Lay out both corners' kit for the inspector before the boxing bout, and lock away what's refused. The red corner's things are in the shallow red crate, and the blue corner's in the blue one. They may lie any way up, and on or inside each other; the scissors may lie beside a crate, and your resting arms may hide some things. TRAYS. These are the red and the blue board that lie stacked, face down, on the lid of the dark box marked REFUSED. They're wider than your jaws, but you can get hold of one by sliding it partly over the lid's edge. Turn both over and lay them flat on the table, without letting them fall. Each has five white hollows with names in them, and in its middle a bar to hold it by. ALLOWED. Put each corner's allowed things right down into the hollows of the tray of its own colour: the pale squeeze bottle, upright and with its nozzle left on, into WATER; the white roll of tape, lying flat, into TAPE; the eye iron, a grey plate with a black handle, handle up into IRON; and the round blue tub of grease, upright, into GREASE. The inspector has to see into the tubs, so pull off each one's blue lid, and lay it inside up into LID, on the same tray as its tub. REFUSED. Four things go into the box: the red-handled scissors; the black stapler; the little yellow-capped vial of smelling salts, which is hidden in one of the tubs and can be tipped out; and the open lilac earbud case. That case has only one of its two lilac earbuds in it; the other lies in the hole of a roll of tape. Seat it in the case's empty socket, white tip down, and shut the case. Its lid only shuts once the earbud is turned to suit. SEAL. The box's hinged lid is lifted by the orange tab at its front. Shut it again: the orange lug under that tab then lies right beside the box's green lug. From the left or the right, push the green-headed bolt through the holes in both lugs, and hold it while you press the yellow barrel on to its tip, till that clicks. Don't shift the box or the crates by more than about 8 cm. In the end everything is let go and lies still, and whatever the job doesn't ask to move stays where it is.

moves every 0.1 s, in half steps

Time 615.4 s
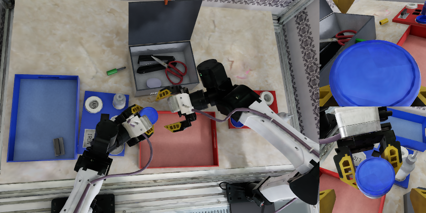C573 R531675285417551478469489594078 L524690285576534555555510417057

hold
hold
L498504498
L498504498
L498504498
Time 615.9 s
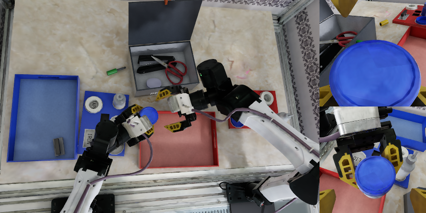C573 R531675285417551478469489594078 L524689285576534555555511417057

R486508499500500502500 L498504498
R474514497500500504500 L498506498
R472514499 L498508498
R470516499500502506500 L498508498
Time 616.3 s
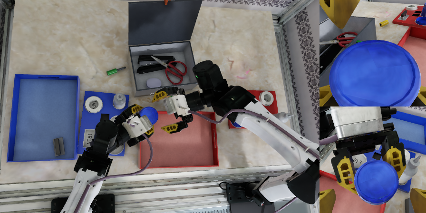C573 R529676284417550477467489594078 L524689285576533556555511417057

R474516501 L498508498
R478518501 L498506498
R480524499 L498508498
R488526499 L498506498
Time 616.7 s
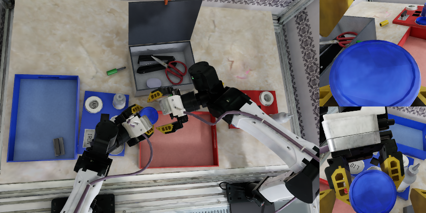C573 R525676283415548477467487594078 L524689285576533556555511417057

R490528500 L498506498
R490526500 L498506498
R488528499 L498506498
R488530499 L498506498
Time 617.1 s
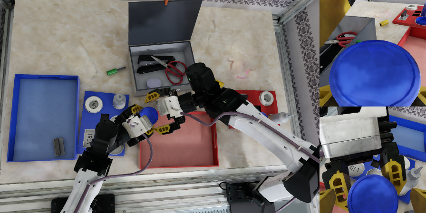C573 R523676283415547476467487594078 L524689285576534555555511417057

R494528502498504498500 L498506498
R498526504498506498500 L500506500
R502524504498506496500 L500504500
R502522504498506496500 L500504500
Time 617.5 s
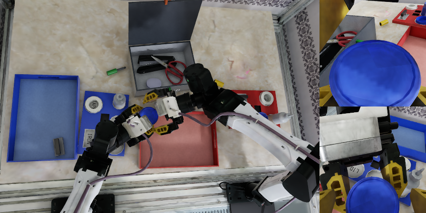C573 R522677282415547476467487594078 L524689285576534555555511417057

R502522504498506496500 L498504500
R502522504498506496500 L498504500
R502520504498506496500
R502514504
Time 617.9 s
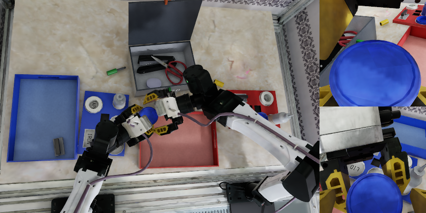C573 R522679283415548477468489594078 L524689285576534556556511418057

R500506504
hold
hold
hold
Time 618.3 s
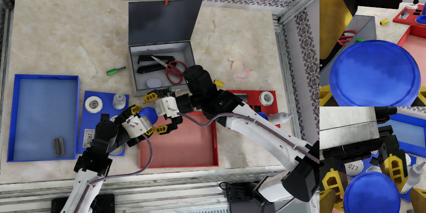C573 R522680283415548478470489595078 L524690285576534556556511418057

hold
R500500498500498500460
R500500498500498500460
R500500498500498500460
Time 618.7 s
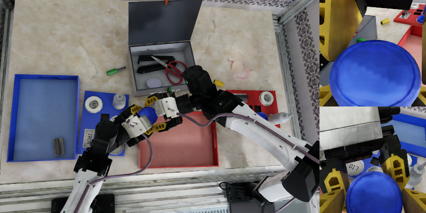C573 R522680283415548478469489595059 L523690285575534556556511418057

R502498500502500500460
R502498500502500500460
R502498500500500500460
R502500500
hold
R502492500 L502506500
R502488500 L500512500
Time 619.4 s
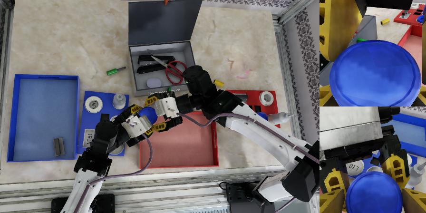C573 R522680283415548478469489595059 L523690286575534556556511418057

R502486500 L500514500
R502478498 L500518500
R502470498 L500522500
R502468498 L498522500
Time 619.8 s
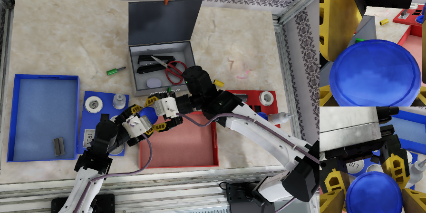C573 R523681283416550479470490595059 L524691286576533555555511417057

R500466498 L498520500
R498464498502496506490 L496516500
R498462498502496506490 L494516500
R498462498502496506490 L494516498
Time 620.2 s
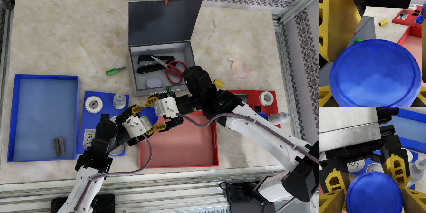C573 R523681283417551479470490595059 L524691286577532555555511417057

R498464498502498508490 L494518498
R496468498502498508490 L494520498496498504490
R496470496502498508490 L494522498494498504490
R496470496502498508490 L494520496494498504490
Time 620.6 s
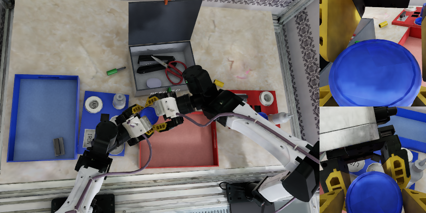C573 R523681283417551479470491595059 L525690286578531555554512417057

R496470498502498508490 L494518496494498504490
R496470498502498508490 L494518496492498504490
R496470498502498508490 L494518496492498504490
R494470496502498508490 L494518496494498504490
R496472498502498508490 L494518496494498504490
R496472498502498508490 L494518496494498504490
R496472498502498508490 L494518496494498504490
R496474498502498508490 L494518496494498504490
R496474498502498508490 L494518496492498504490
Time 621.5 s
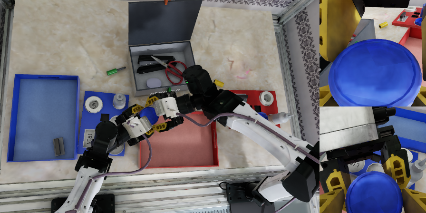C573 R523680283417551479470491595059 L525690286578530555554513417057

R496476498502498508490 L494518496492498504490
R496480496502496506490 L494518496492498504490
R498500502 L498506500
R500550506498502490490 L510476508506504496490
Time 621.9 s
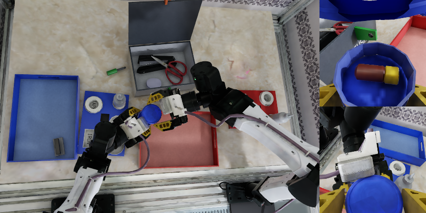C573 R523670283413544478470487594059 L522696285575537555556509418057

R496556502499500488490 L510476508506504496490
R500500500500500500490 L500500500500500500490
L500500500
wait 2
R522502501 L502484500498500508490
R546502504 L504470502497502514490
R574502501 L501450518497500524490
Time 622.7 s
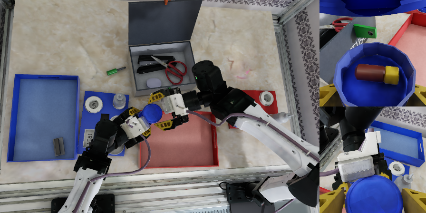C573 R525669283412542478469485594059 L522695285573542554556509417057

R596508492 L500434534497500530490
R607520487496502492490 L498430542497498532490
R605540485493504486490 L496430554499498532490
R603558487489504479490 L493434560499500532490
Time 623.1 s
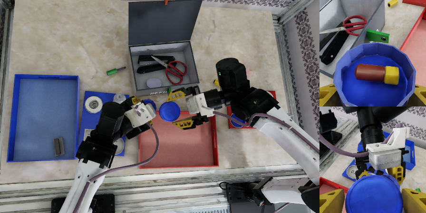C573 R537662283410537478469478592059 L521686292564556553555515418057

R603570489487506477490 L495436570499500532490
R581568488485506477490 L496454552501500524490
R565566483485504477490 L494458554503500522490
R553560480485504477490 L493458564503500524490
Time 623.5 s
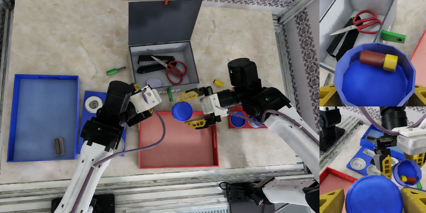C573 R545663283410537478469478592059 L520682300554568550553518417057

R555558482485504477490 L496446588503500526490
R551556488485506477490 L501444572509502516490
R543556488485508479490 L499450570509502518490
R533554485485506479490 L495460572505500522490
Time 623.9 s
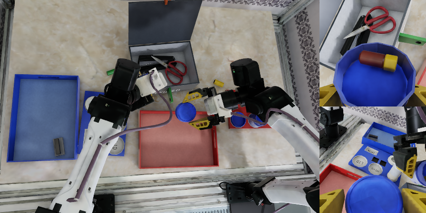C573 R548663283410538478468477592059 L520678310545576548550523416057

R531552485485506479490 L494456596503500526490
R531554487485508479490 L497460574507500518490
R531554489485508479490 L495468570505500522490
R526548491487508479490 L493478572501500528490
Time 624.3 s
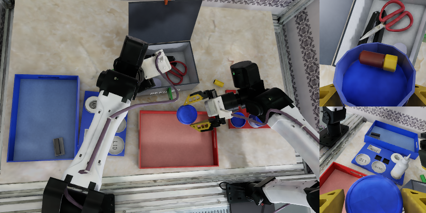C573 R550666282411539478468481593059 L519676322534582546546528416057

R518536495491506484490 L498478584503500528490
R512524497495504488490 L496494584502498534490
R508516498496502492490 L491510572498498540490
R504508500 L493522558498498540490
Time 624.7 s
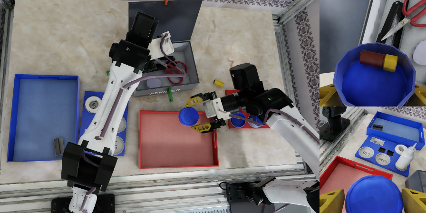C573 R552670281413544478469486594059 L518677335519588544542533415057

L496534538498498540490
L497552514499500528490
L499558512503500516490
L501562516508500506490
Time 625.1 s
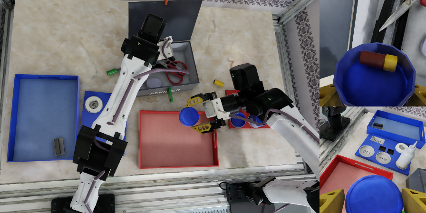C573 R552670281413545478469486594059 L517686336506592538536533413057

L507562524512498501490
L514540535518500495490
L518510545522502503490
L514496541519504515490
